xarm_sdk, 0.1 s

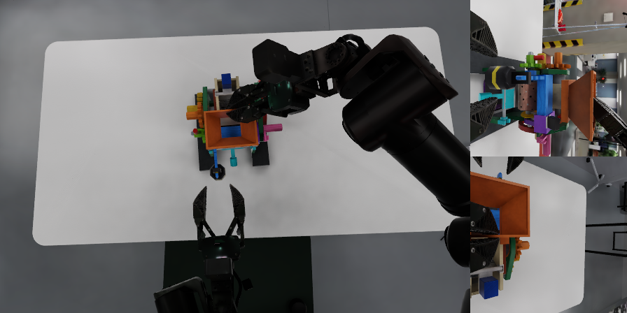R 482 0 254, -4 71 -71, 100 5 1, 4. L 335 37 136, 96 5 -26, 5 -100 0, 55. Camera 284 -8 867, 17 1 -99, -3 -100 -1
right.set_servo_cartesian([482.4, -0.3, 253.5, 179.6, -45.1, 93.4])
right.set_gripper_position(32)
left.set_servo_cartesian([335.4, 37.1, 136.4, 179.1, -74.9, 3.8])
left.set_gripper_position(491)

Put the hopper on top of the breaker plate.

right.set_servo_cartesian([489.1, 1.4, 253.5, 179.6, -45.1, 93.6])
right.set_gripper_position(0)
left.set_servo_cartesian([335.3, 37.1, 136.3, 179.2, -75.0, 3.7])
left.set_gripper_position(492)
